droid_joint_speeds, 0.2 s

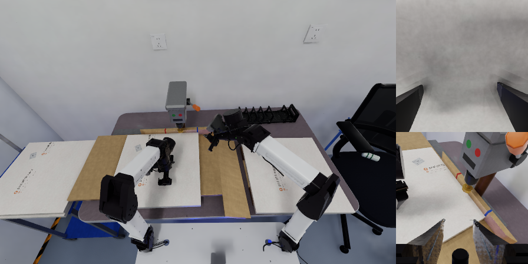R joints 38 98 101 -36 -10 -21, 376 31 303, 52 65 -54, 84 -51 19, 33. L joints -15 92 71 -68 -1 -107, 279 225 91, 0 0 -100, 100 4 0, 87. Camera -119 55 863, 67 2 -75, 0 -100 -3

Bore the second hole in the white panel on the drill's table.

[0.00, -0.10, 0.04, 0.25, 0.16, 0.25, 0.76, 0.00, -0.01, -0.01, 0.00, 0.00, 0.00, 0.00]
